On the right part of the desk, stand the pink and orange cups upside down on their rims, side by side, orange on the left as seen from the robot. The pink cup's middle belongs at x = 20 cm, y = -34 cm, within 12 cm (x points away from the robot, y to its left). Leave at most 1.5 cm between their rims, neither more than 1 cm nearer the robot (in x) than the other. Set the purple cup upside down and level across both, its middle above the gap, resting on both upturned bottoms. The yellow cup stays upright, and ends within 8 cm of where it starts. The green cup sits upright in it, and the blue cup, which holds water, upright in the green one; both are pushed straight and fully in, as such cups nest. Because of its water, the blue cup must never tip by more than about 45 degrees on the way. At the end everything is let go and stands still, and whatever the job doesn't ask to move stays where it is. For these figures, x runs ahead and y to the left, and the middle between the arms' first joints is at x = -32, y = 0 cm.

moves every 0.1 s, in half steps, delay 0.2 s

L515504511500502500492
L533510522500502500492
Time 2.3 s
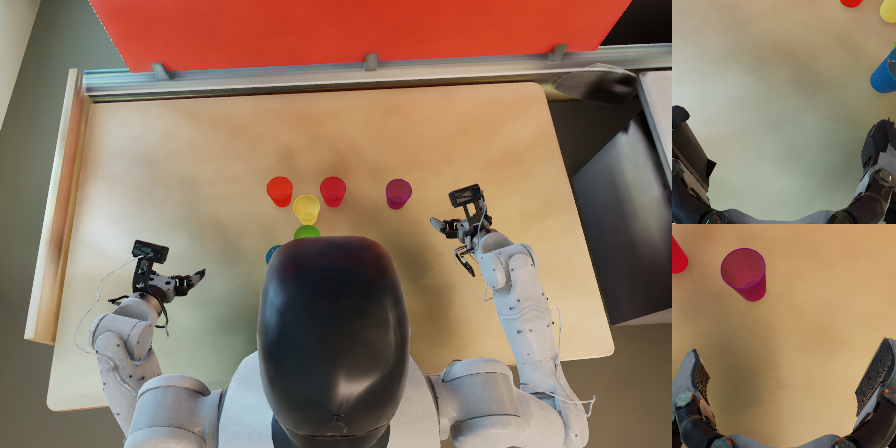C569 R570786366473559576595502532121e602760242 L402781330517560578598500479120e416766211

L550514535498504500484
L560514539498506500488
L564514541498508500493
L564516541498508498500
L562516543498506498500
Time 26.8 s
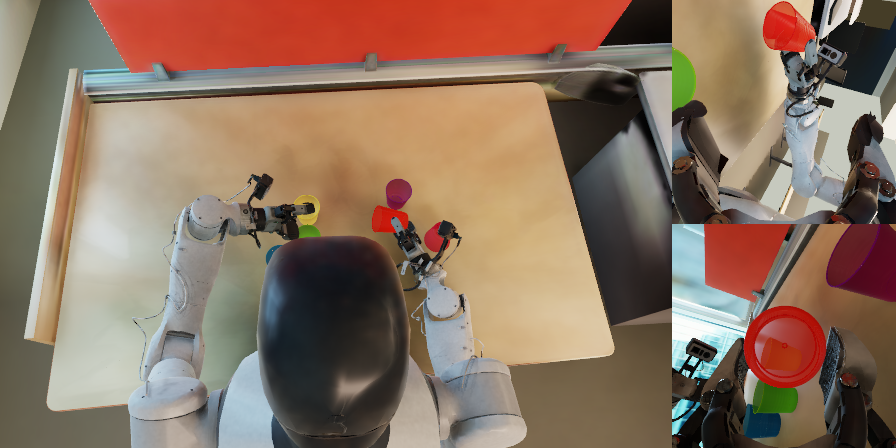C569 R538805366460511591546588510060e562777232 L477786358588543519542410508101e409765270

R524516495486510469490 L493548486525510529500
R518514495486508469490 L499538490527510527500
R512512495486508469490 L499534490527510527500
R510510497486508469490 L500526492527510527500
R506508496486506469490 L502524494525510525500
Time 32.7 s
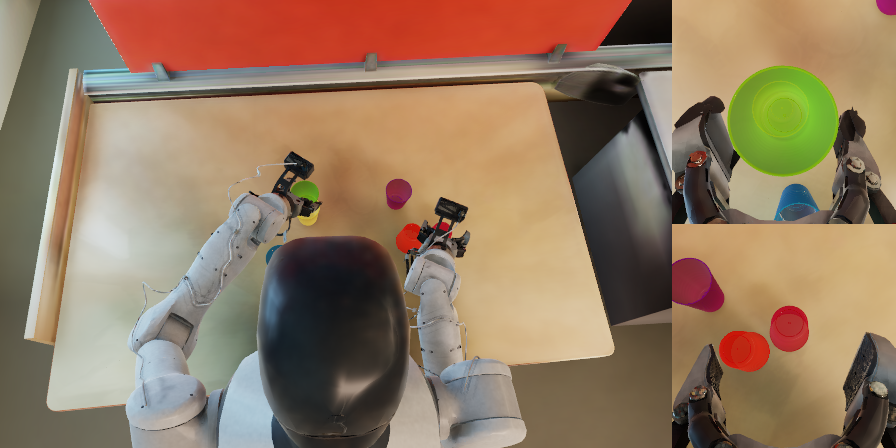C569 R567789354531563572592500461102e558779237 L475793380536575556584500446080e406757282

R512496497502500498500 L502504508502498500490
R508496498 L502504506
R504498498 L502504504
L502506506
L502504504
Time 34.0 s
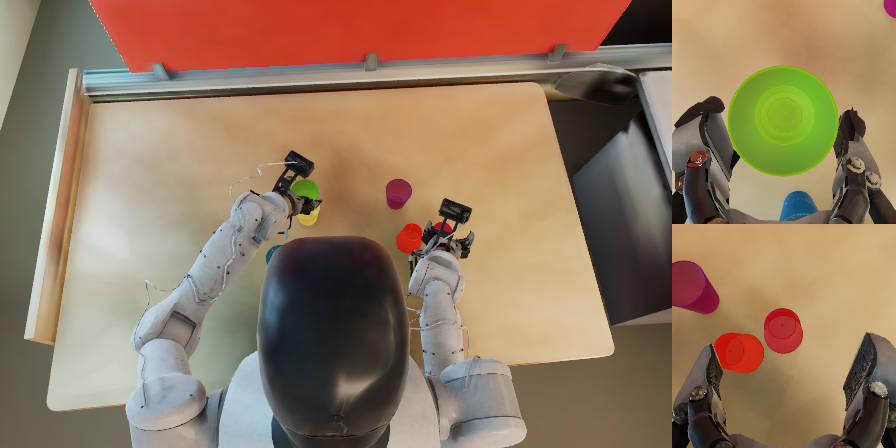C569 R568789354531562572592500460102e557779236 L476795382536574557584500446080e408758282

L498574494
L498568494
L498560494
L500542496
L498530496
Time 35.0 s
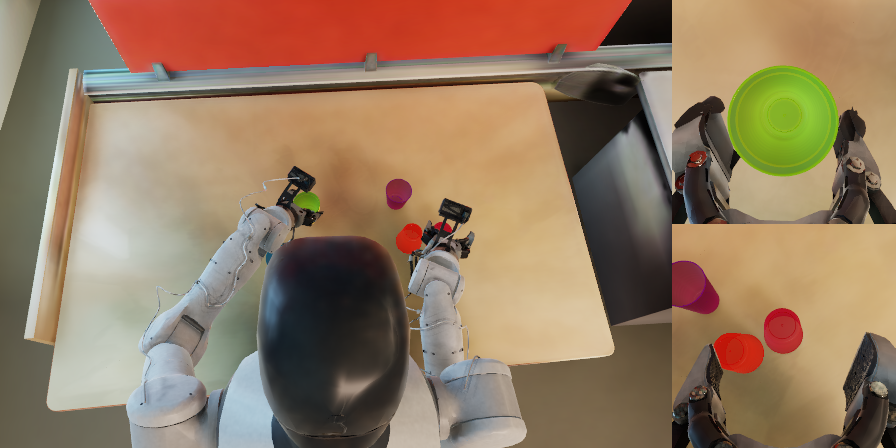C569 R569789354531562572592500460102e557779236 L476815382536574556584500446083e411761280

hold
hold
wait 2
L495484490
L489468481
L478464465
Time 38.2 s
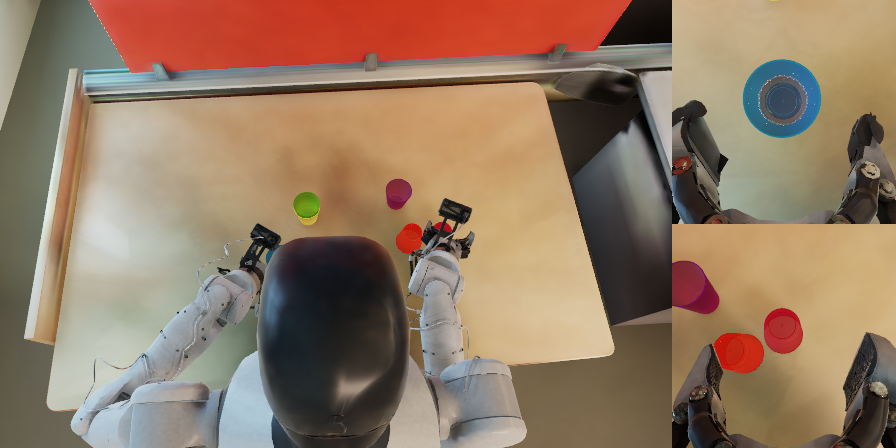C569 R569789354531562572592500460102e557779236 L456807340532574558588500452101e386758243

L502520508
L505540514
L509550514500498500500
L509548514
L509538511
L508528508
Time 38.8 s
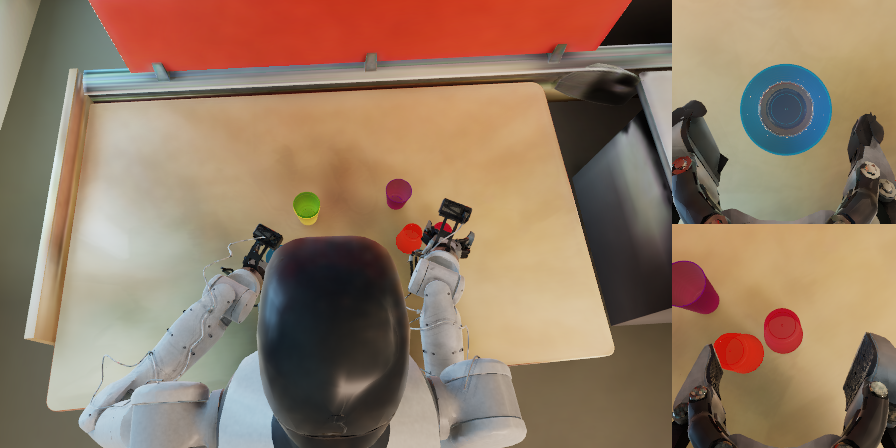C569 R569789354531562572592500460102e557779236 L457815343531574560589500453101e388760244

L504514504500502500492
L502506500500502500492
L502500500500500500484
L500502500498500500484
L500502500498500500484
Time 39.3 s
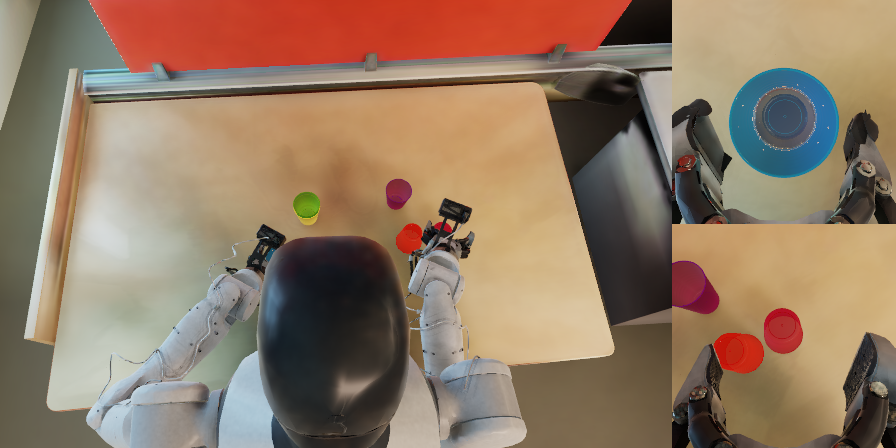C569 R569789354531562572592500460102e557779236 L458819344532574560588500453091e390762245

L502500500500500500484
L502500500500500500484
L502500498500500500492
L500500500500500500492
R489510515 L502480500500500500492
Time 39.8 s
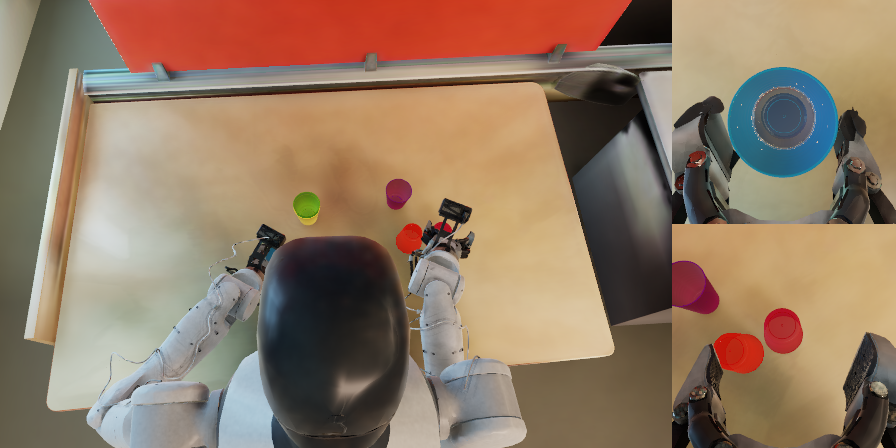C569 R569789354531562572592500460102e557779237 L458819344532574559588500453080e390762245

R478518529500498502500 L502460502
R468524536500496502500 L505436516
R466522538500496500500 L507428526
R468522536498496500500 L509428528
R468520538498494502500 L512432535e517508529
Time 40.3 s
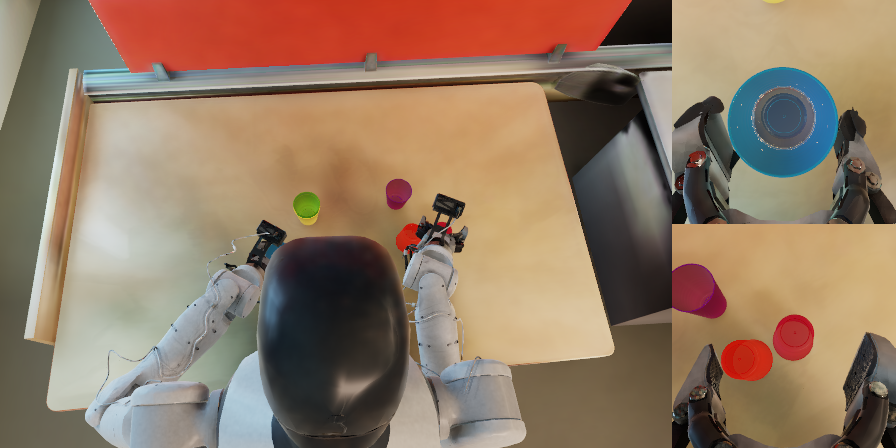C569 R564793360530562573592500462102e555779241 L459810345531575558588500453080e390761248

R468522540 L516434541e524510539
R468520534500496502500 L516440541
R464524540500494500500 L518446545
R459528548500494500500 L519448551
R455530550498494502500 L525456559
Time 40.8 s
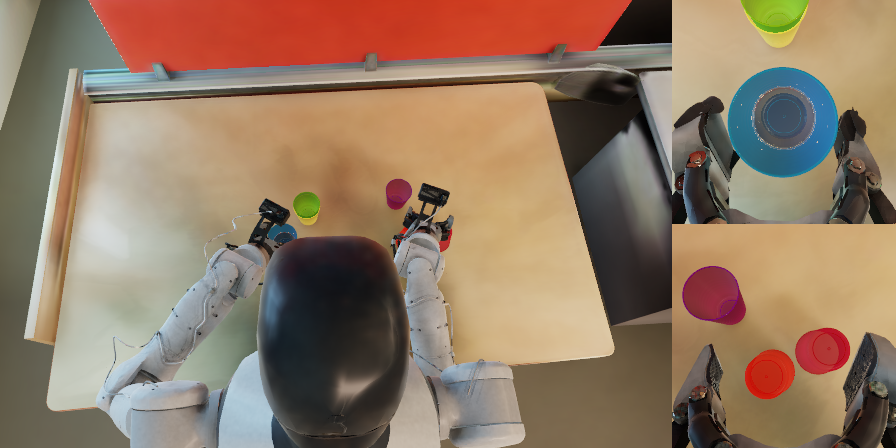C569 R557798369527562574594500466102e552780249 L463796354531575558588500453080e394762257

R457528550498494502500 L529464564
R464524544498492502500 L527478559
R466522536498492500500 L525484557
R472516529500494500500 L522494547
R475514525500494502500 L518496541
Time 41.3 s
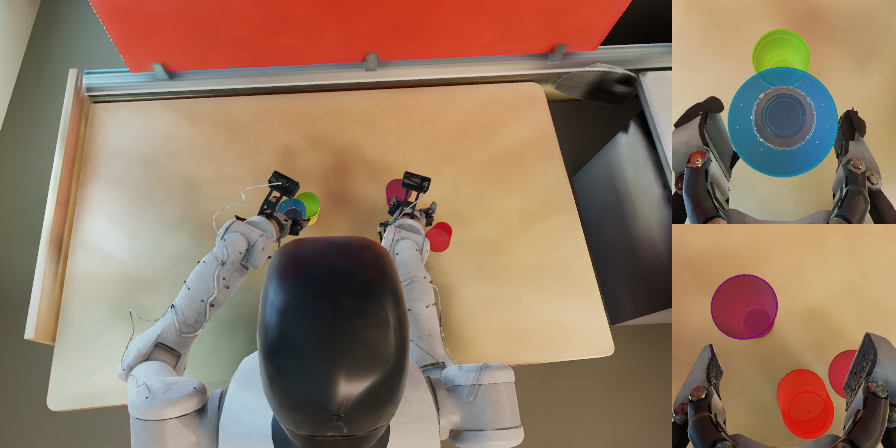C569 R549804381523563574596500471102e549779258 L469789368532574559588499453080e402762270

R481512521498494502500 L514500535
R483510519498492500500 L512500531
R485508515500492500500 L511500525500498500490
R487508513500494500500 L509500520
R489508509498494500500 L507500518
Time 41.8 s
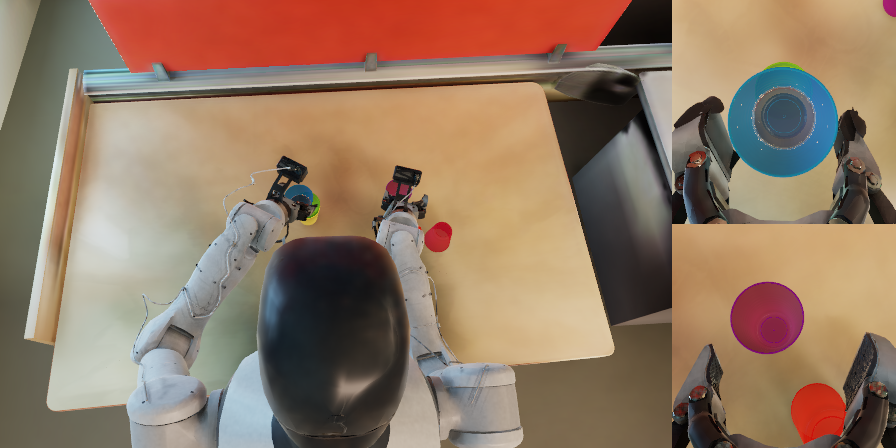C569 R544807386518563575597501477102e549779262 L473789376531575559589499454080e407761277

R489506509498494500500 L505500516
R491506510498494500500 L505500514
R491506510500494500500 L505500512
R491504510500494500500 L505500512
R492506508 L505500512
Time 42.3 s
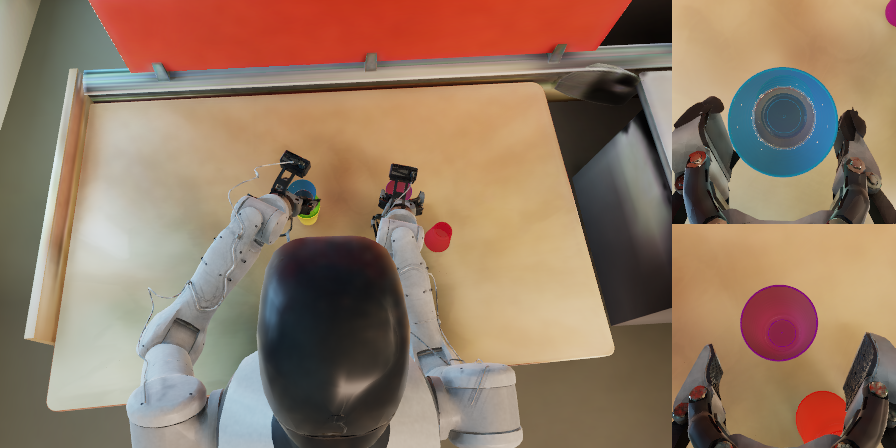C569 R542809388514564576598501482102e549778264 L474790380531575559589499454080e410760280

R496504506 L505500512
R496502502 L505500512
R496500502 L504498508
L502496504
hold
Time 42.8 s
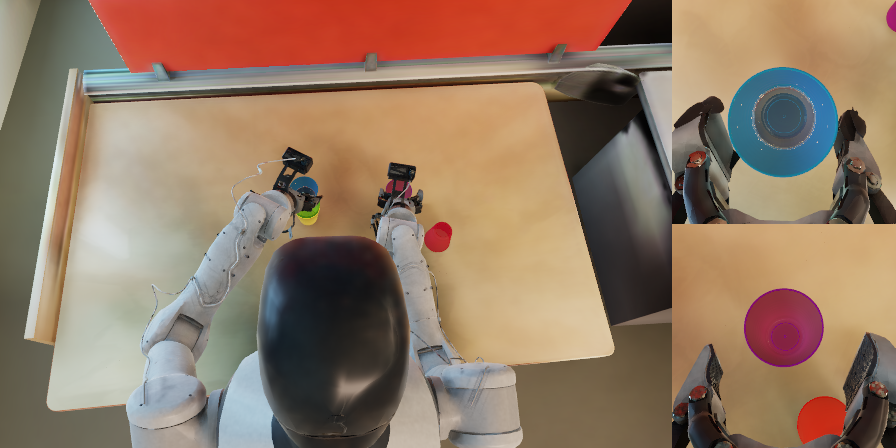C569 R542809389513564576599501483102e549778265 L475790382531575559589499454080e411759282

R496502500
hold
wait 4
R500512504 L500524498
R501522510 L500546498
R501528512 L498570494
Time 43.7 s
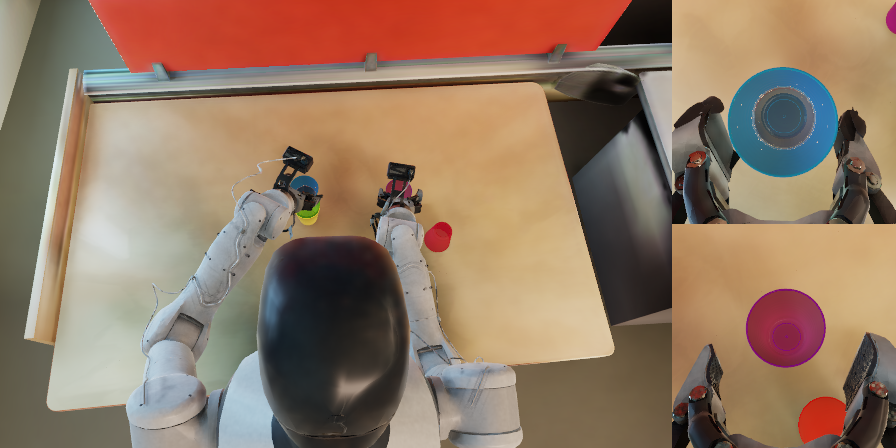C569 R541810390512564576599501483102e549778266 L476790383531574560589500454080e412760281

R505528512 L498574496
R505528512 L498568494
R505526512 L498562494
R505522510 L500544496
R506518508 L498530496500498500490
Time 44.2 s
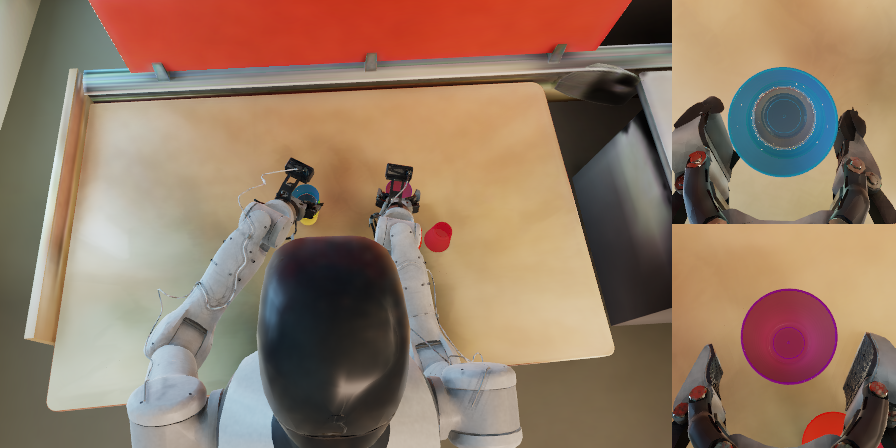C569 R541817393512564576599501484102e549777268 L475806382531574560589500454080e413762279

R506514506 L500516498
R504512506 L500512496
R504508504500500500492 L500506498498500500519
R504502502500500500492 L498504498498500500519
R504498502500500500484 L498502498500500500514
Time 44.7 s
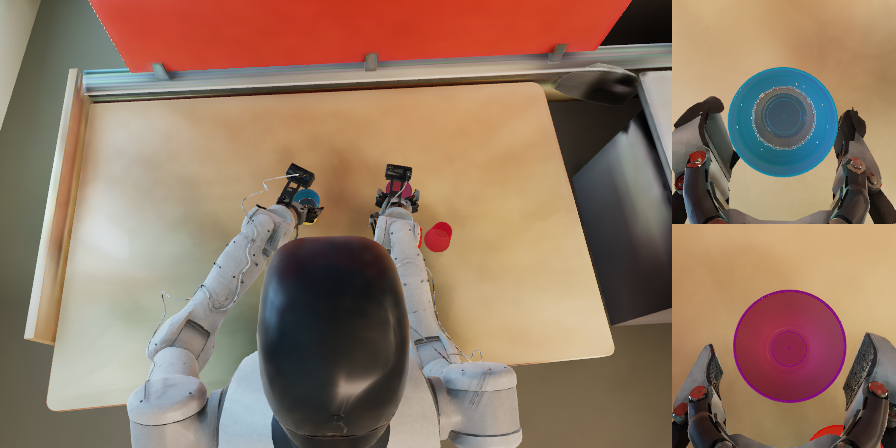C569 R541821394512565575599500484100e548777269 L476810382531574560589500454084e414763277

R506500502500500500484 L498504498
R506500500500500500484 L498504498
R506500498500502500484 L496504498
R504500500500502500484 L496504498
R502500500500500500484
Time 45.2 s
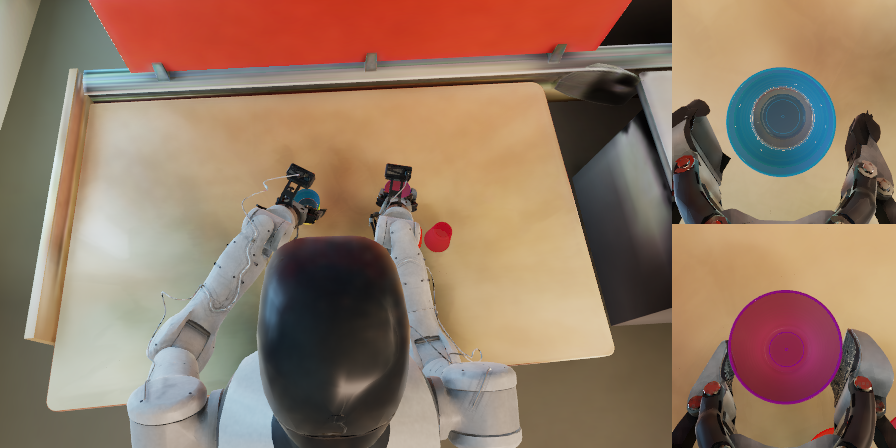C569 R541820394512564576599501484080e548777269 L476810382531574560589500454097e414763277

R502500500500500500492
R502500500500500500492
R500480498500500500492 L500480496
R496460496 L498460492
R481430489507498514490 L504438492
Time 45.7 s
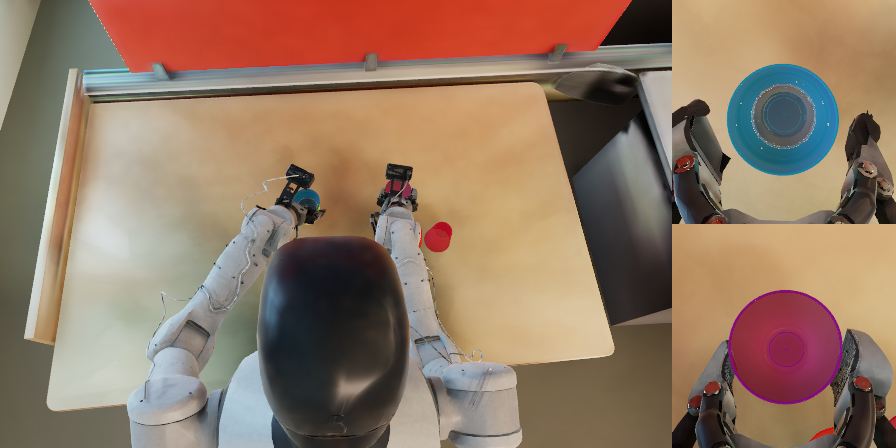C569 R542820394512565575599501484080e548777268 L475809381531574560589500454097e414763277

R465412478512494531490 L510428493
R460422468516496537490 L522432495495494486500e518502505
R458436464516496537490 L530442498487488473500e530506504
R454452458514494537490 L532460498484484469492
R458456460514496535490 L528472499484486469492
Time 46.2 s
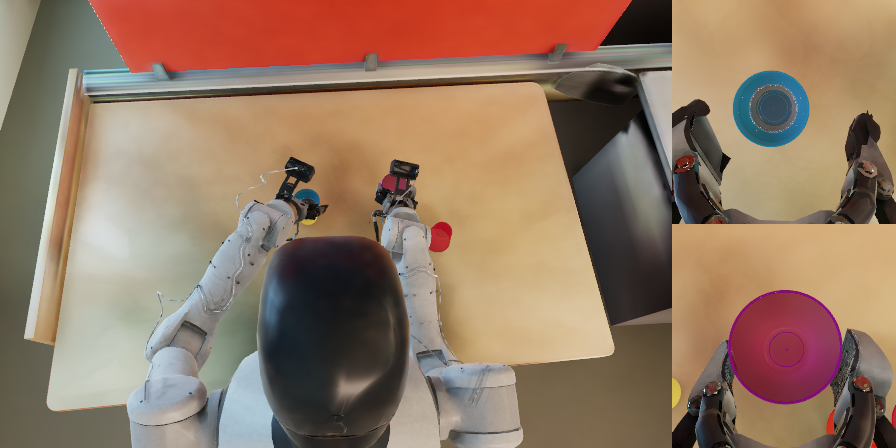C569 R533802388494558581596526489080e546779260 L479795379535574557590490459097e415763278

R460466462514496535490 L526482499484486469493
R462472466514496537490 L522486499484484469500
R469480470512496537490 L522490497484486469500
R473484475512496535490e500498458 L518492499484486469500
R479488479514496535490e506498464 L516494499482484469500
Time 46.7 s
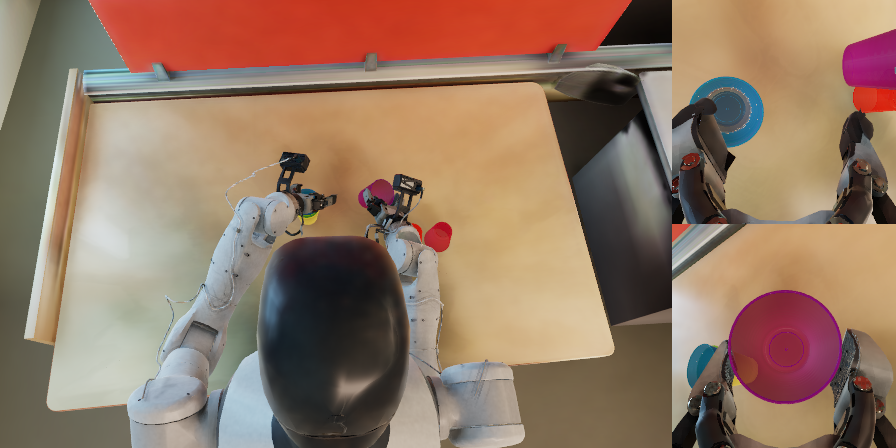C569 R523793380473541587582557499080e542779247 L486790378548571552588459474089e421765277

R481492479514496535490 L516494499482484469500
R487498483510496535490 L514496499484486469500
R487500485510496537490 L512498499484484469500
R491498489512496537490e511500487 L510498499484484469500
R491502489512496535490e516502491 L512498499484486469500
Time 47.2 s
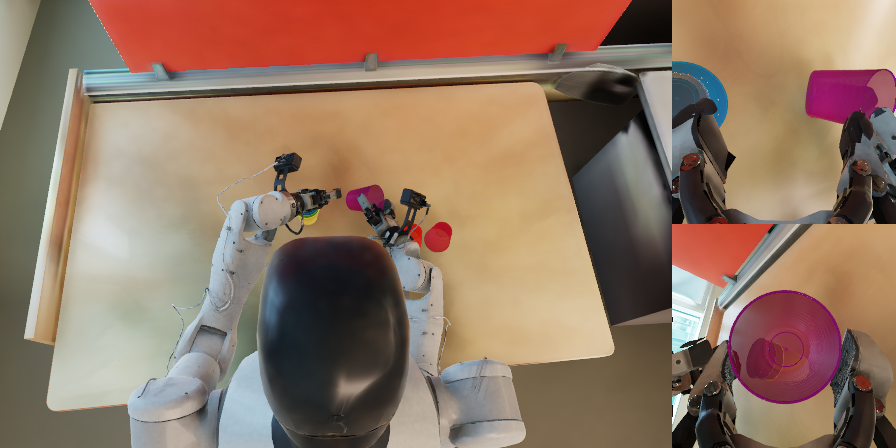C569 R517789375459518589559580511080e541779240 L490788378560564548575434494089e428767275

R492504492512494533490 L508500500482484469500
R492504492512494535490 L508500500482484469500
R496502494512496535490 L506500500484484469500
R494500496512496537490 L506500498484484469500
R492498496512496537490 L506500498482486467500
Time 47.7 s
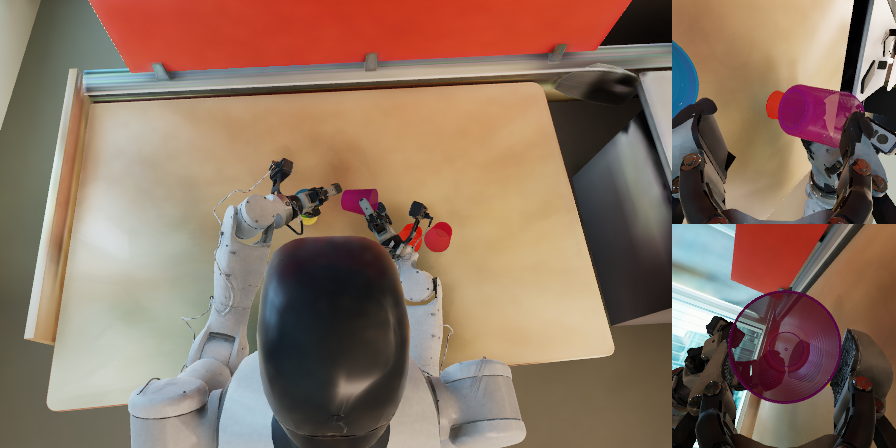C569 R515787373453491588529592525080e543779240 L492788377570552548553416514089e434769271

R490500495512496535490e511504521 L508500500482486467500
R492502500505498520490e515504513 L506502500482484469500
R492506502 L508502498482484469500
R496496502 L506502498484484469500
L506500498484484469500
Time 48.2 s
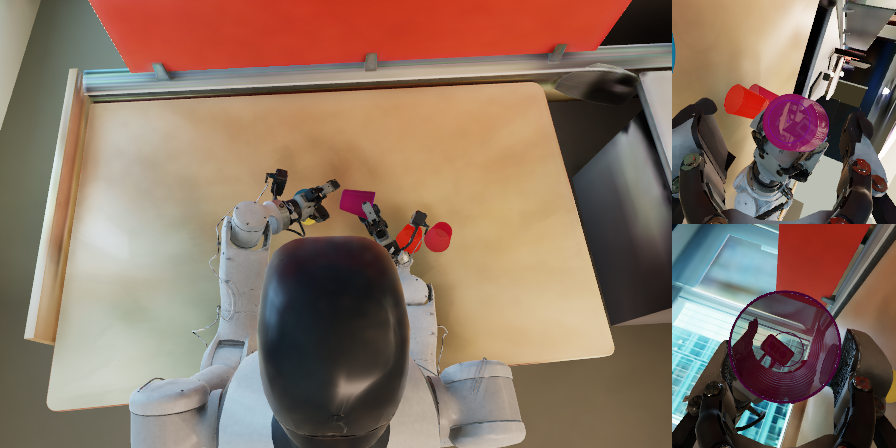C569 R514787372455475585508594532080e543779243 L494787377577539550524409533089e441770267

L504502500489492481500e502502492
R498496500 L502502500496498496500e488502499
hold
hold
hold
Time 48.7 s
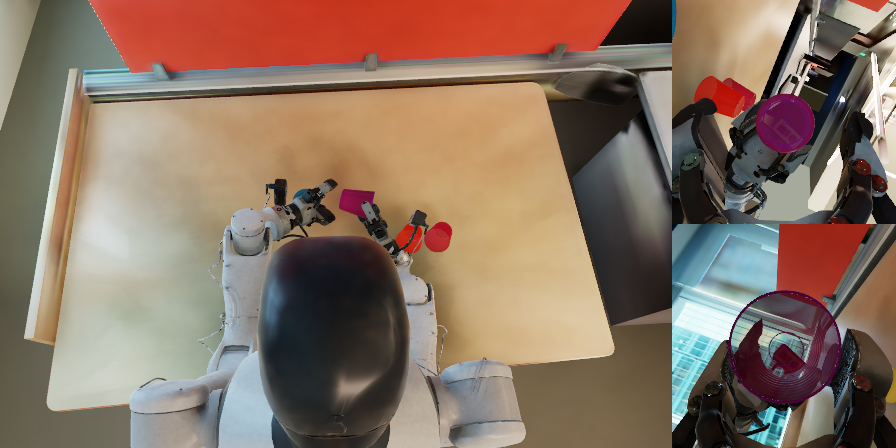C569 R514787372455474585508594532080e544779243 L495787377578533553510409541089e444770264

hold
L516500497
L532498494
L545498488
L543498488e500502492
L533498490e490504495
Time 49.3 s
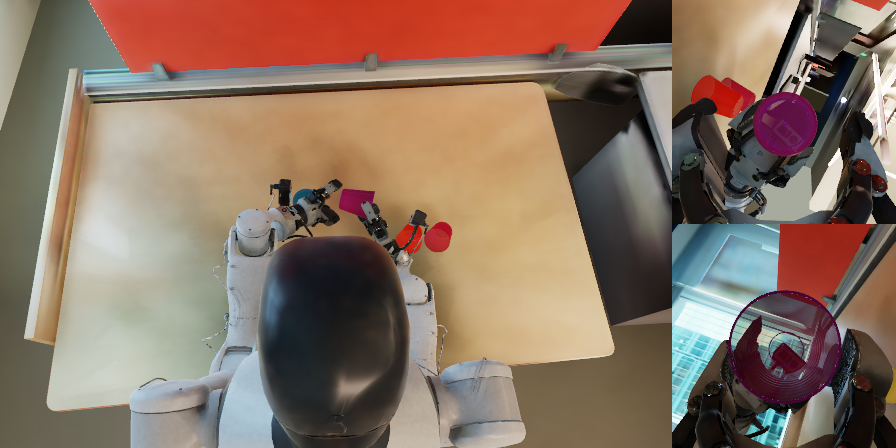C569 R514787372455474585508594532080e544779243 L500787376578533553510409541089e445770264

L522502491
L512502497500500500492
L506500498500500498492
L502500498500500498484
L502500498498500500484
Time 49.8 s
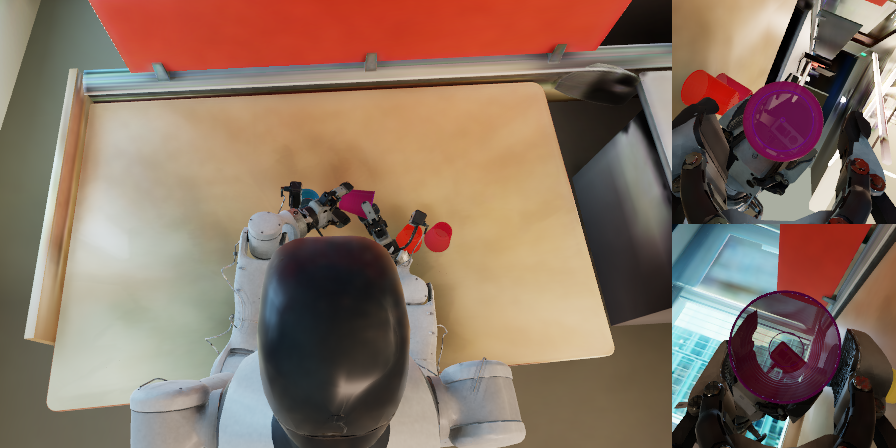C569 R514787372455474585508594532080e544779243 L505787374578532553510409541082e446771263

L502500500500500500484
L502498500500500498484
L500500500500500500484
L500500500500500500484
L500500500500500500484
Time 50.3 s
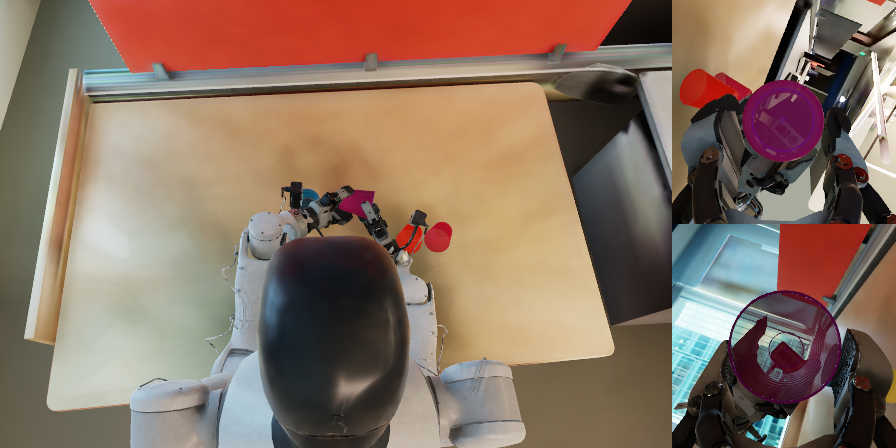C569 R514787372455474585507594532080e544779243 L505787374578532553509409541059e446771263

L500500500500500500492
L500500500500500500492
R500502500500500500519 L500500500500500500492
R502502500500500500519
R516502497500500500514 L492500504e474502507
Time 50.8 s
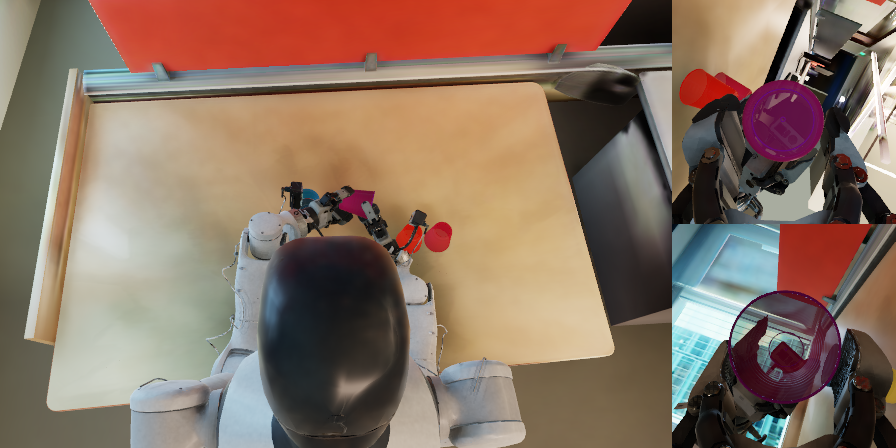C569 R514787372455474585507594532083e544779243 L505787374578532553510409541059e445771263

R528502495 L484498505e468504508
R552502493 L514502499
R569500492e544502492 L555498491
R576502494498500492505e551502491 L577496482504506504490
R572504494497500486505 L575498482509508513490
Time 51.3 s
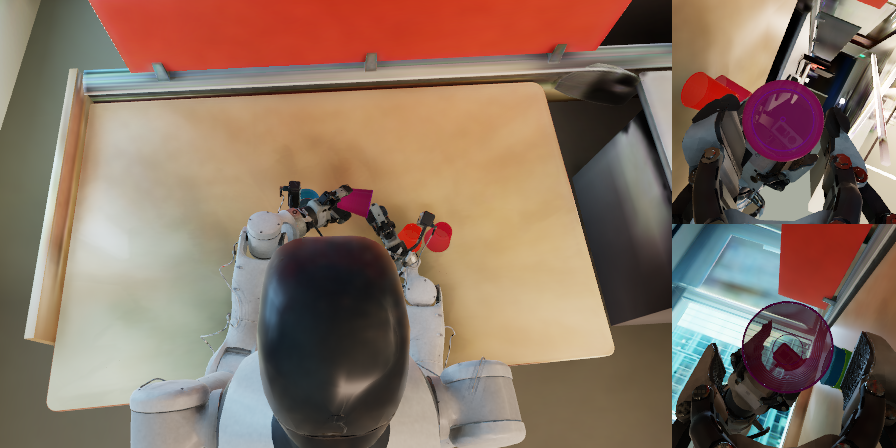C569 R523786371455474585507594533097e549779241 L508787374578532554509409541059e443771264

R576502494495504480500 L575496484517512521490e495496516
R576502494493504474500 L577494484521516525490e487494525
R574500494491502472500 L573498482523516529490
R574500496491502472500 L573498482523516529490
R574500496493504472500 L575496482523518529490
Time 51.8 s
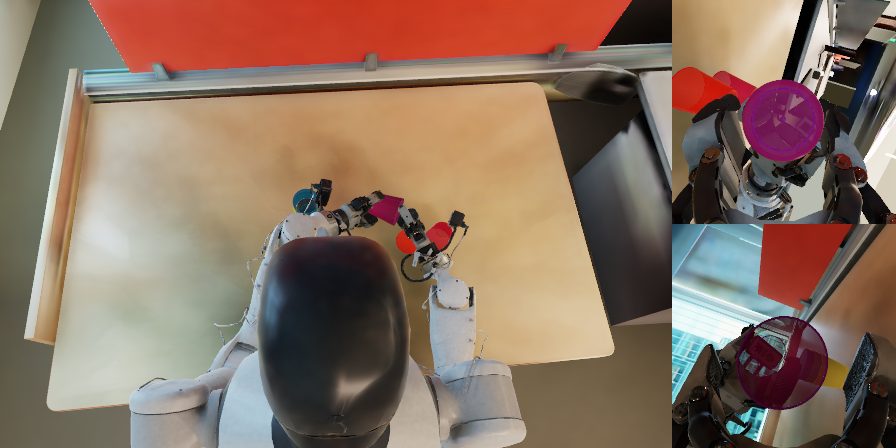C569 R541787370452488587525593527102e561779238 L526787371576540551530408526059e446769267

R576500496493504474500 L575496484523518529490
R574500496491502474500 L575498486523516527490e506480540
R574500496491502472500 L573500484523516527490e508476542
R576500496493504472500 L561506485524516531490
R576500496491504472500 L553506489525516529490
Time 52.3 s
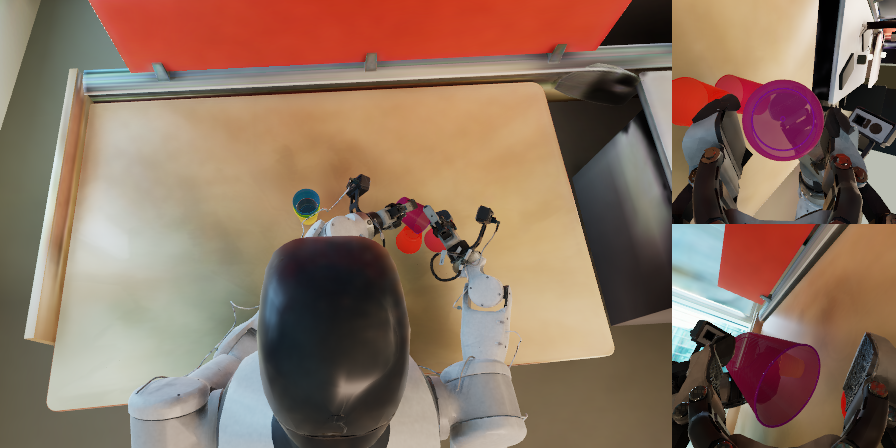C569 R560788369453506588547586519102e573776236 L544787367572549550556417503059e449765275

R574500496491504472500 L545506490523516529490
R574498498493502472500 L538506492523516529490
R574502498491502472500 L532506492523516529490e506468540
R578502498491504472500 L526508493523516529490e504468540
R568502496491504474500 L518510499524516531490
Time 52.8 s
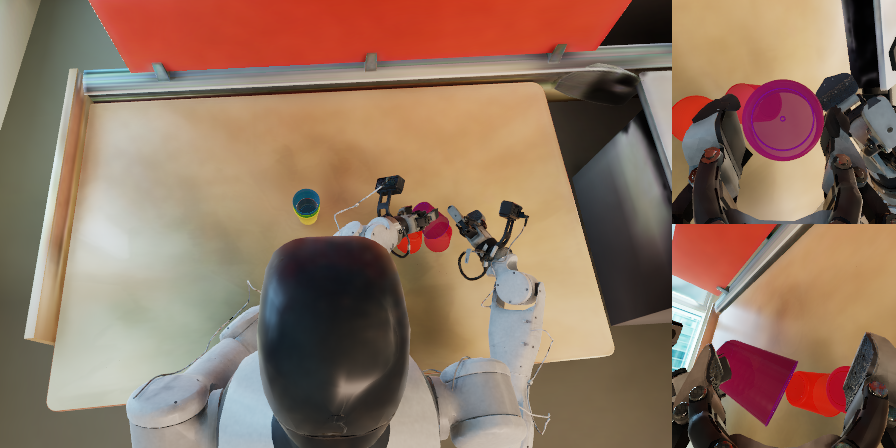C569 R578788368459523588568572512102e583772236 L555789364564557551574436479059e452758283

R560502497491504474500 L516510499522516531490
R548500496491502472500 L516508497523516529490
R542498498491502472500 L512506499525516529490
R534500498491502474500 L508508498523516529490
R530500498491504474500 L506508498523516529490
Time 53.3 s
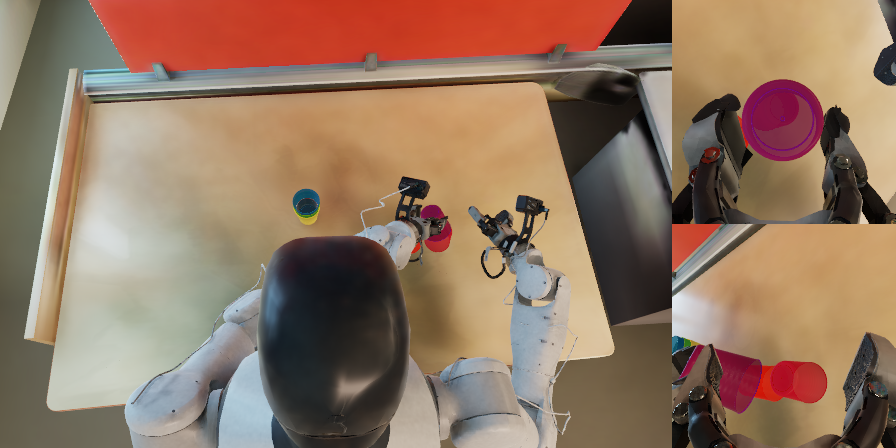C569 R592789368470539587584554505102e592767236 L559791364555562555583464457059e455751290

R524500499491504472500 L506508498523516529490
R518498499491502472500 L506510498523516529490e513468521
R512500499491500474500 L504508500519512525490e511472517
R512502499491500474500 L500508504515510519490
R510502497491502474500 L502506500508506508490
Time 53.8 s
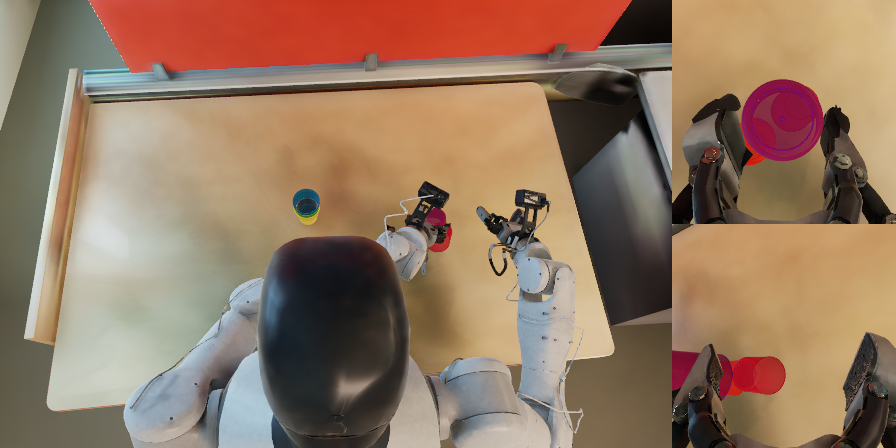C569 R599788367484551584595532499102e597764237 L560794363547564561582495443059e458746294

R508500496491502474500
R506500498491500474500
R508502498491502474500
R508502498493502480500
R506500500495500486500
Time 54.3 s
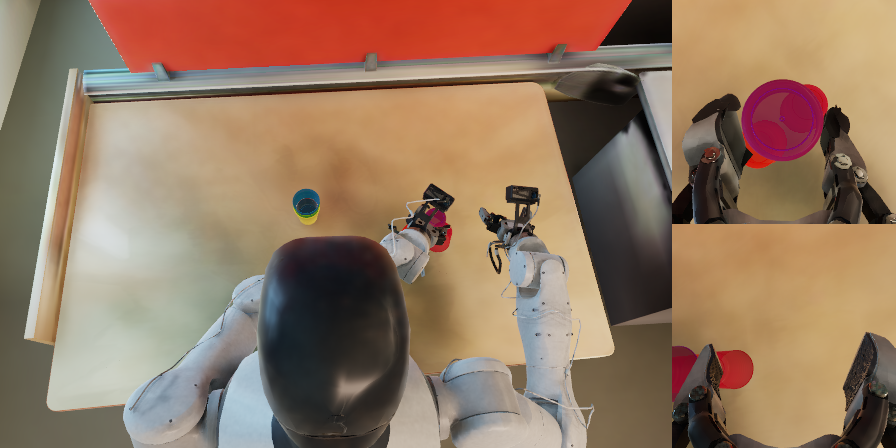C569 R603789367500560580600507494102e602760238 L560795363546564561580499441059e459744295

R506498502496500492500
hold
hold
hold
hold
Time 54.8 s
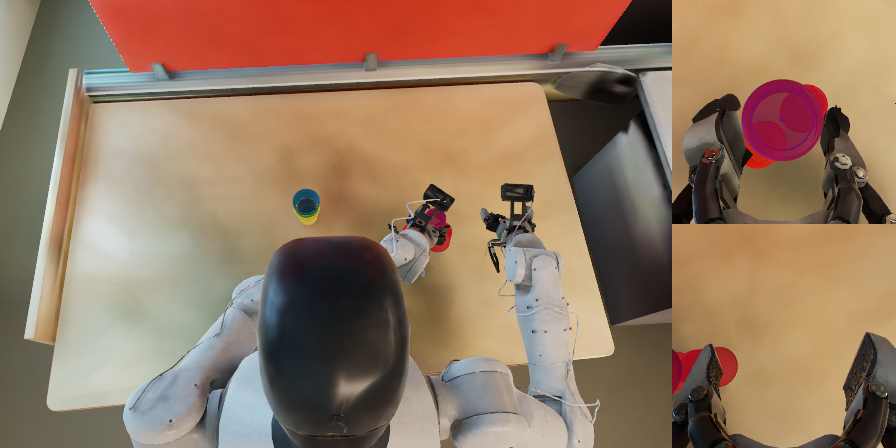C569 R604789367504562579600501494102e604758239 L560795363546564562580499440059e459744294

L500512500
L498522502
L496526500
L498522498
L500514496
L500510498
L500506498500500500528
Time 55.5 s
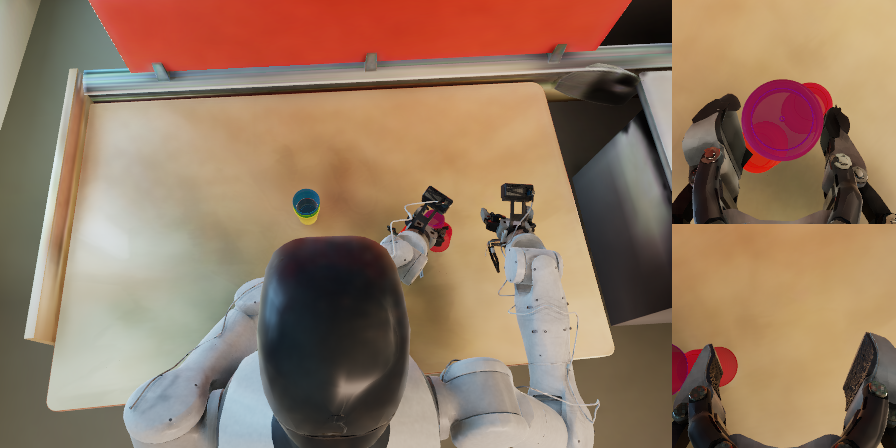C569 R604789367504562579600501494102e604759239 L560799364546564562580500440059e460745293

L500504498500500502528
L500504498500500500520
L500502500498498500505
hold
hold
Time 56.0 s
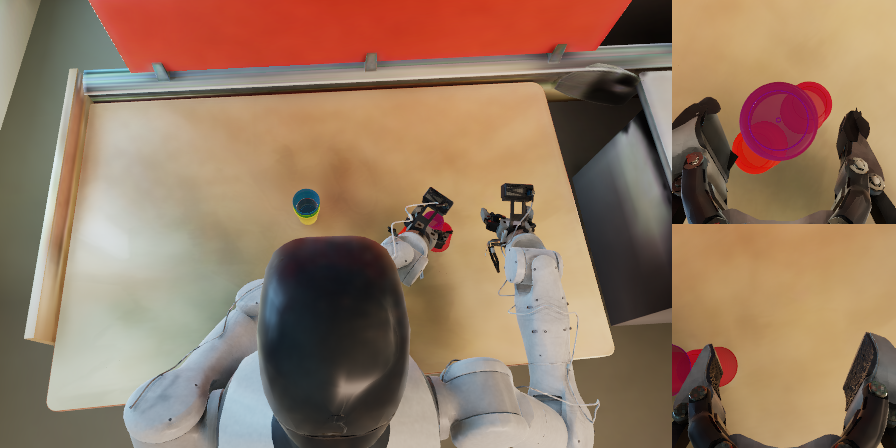C569 R604789367504562579600501494102e604759239 L560799363546564562580500440085e460745293

hold
L496480496
L492460492
L489428485
L485408479
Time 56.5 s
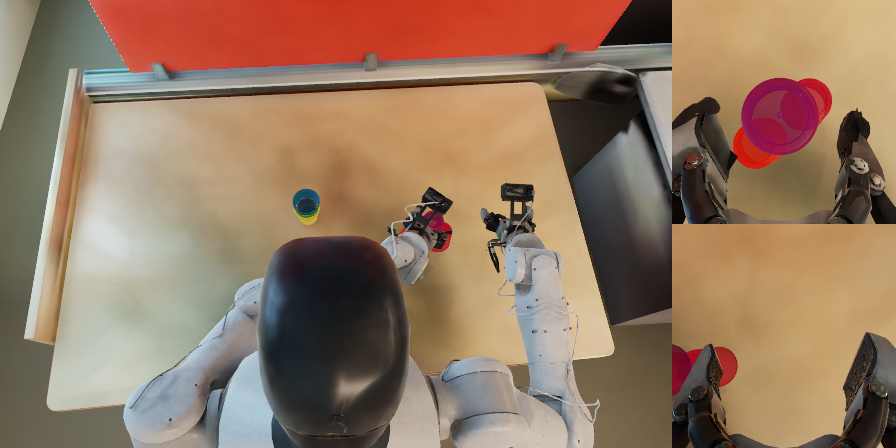C569 R604789367504562579600501494102e604759239 L559796362545565561581500441085e457744295

L480402467504502498517
L472410458506502496517
L476436465504502498511
L483456473504502498500
L487470481e482508499
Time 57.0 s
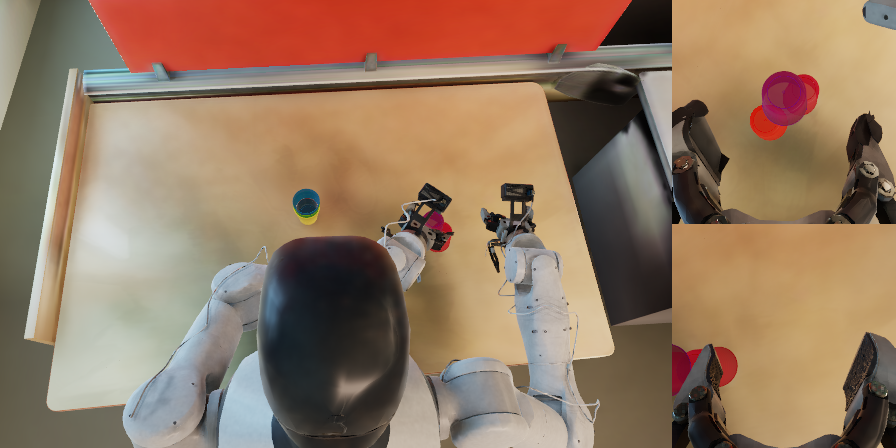C569 R604789367504562579600501494102e604759239 L553776354546563562581499441101e448742300

L489476481504502498500e484516493
L495488488
L498498496
hold
hold
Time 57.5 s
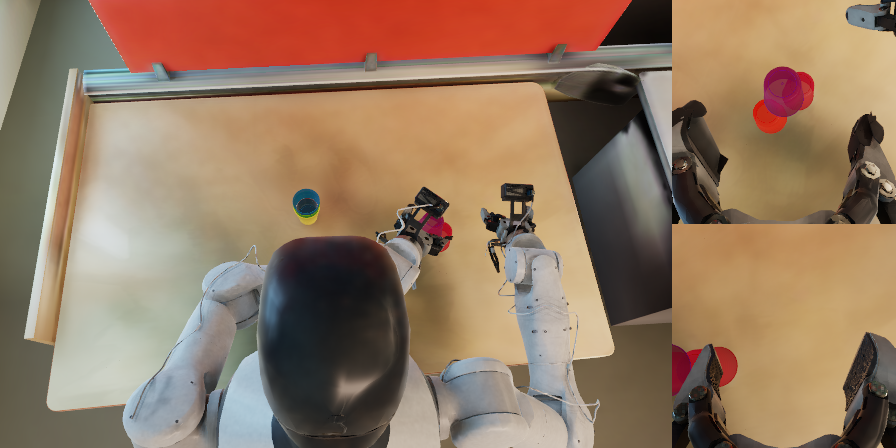C569 R604789367504562579600501494102e604759239 L551770351547561564580500440101e444742301

hold
hold
hold
hold
hold
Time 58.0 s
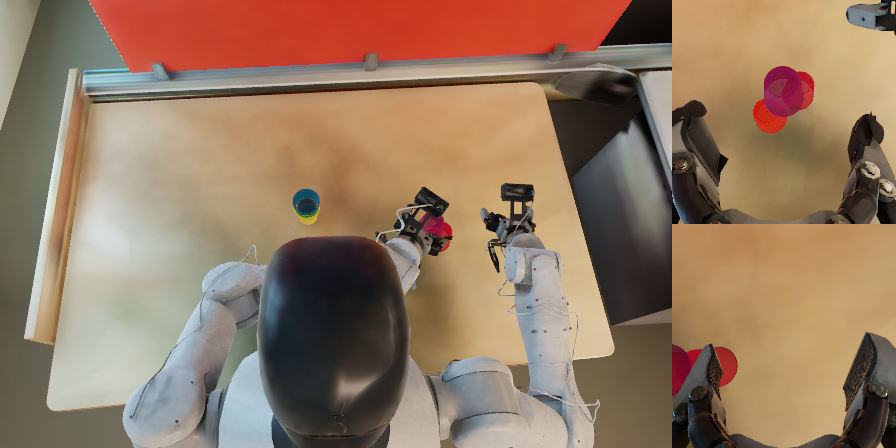C569 R604789367504562579600501494102e604759239 L551771351547561564580500440101e444742301

hold
hold
hold
hold
hold
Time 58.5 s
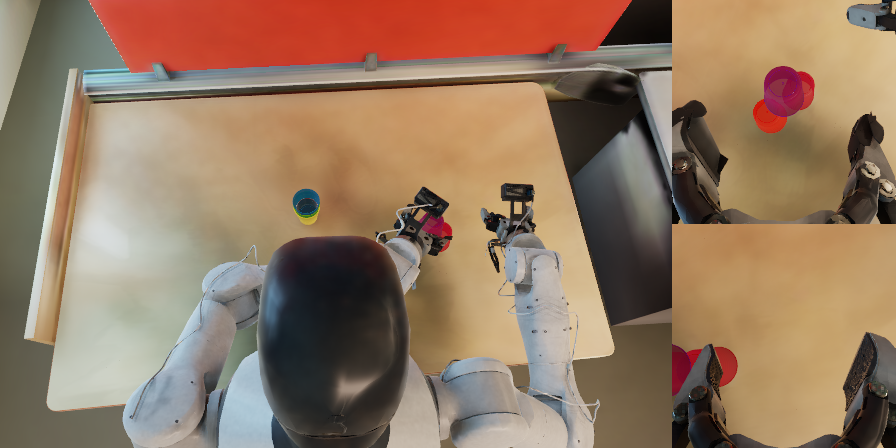C569 R604789367504562579600501494102e604759239 L551771351547561564580500441101e444742301

hold
hold
hold
hold
hold
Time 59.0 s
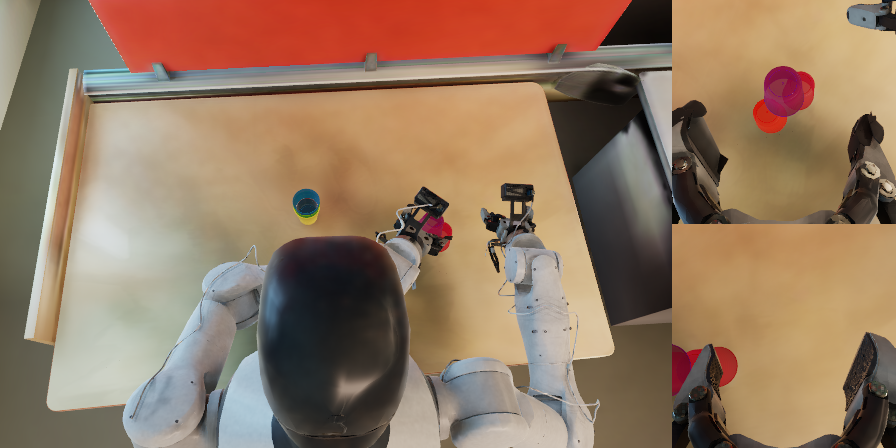C569 R604789367504562579600501494102e604759239 L551771351547561564580500441101e444742301

done
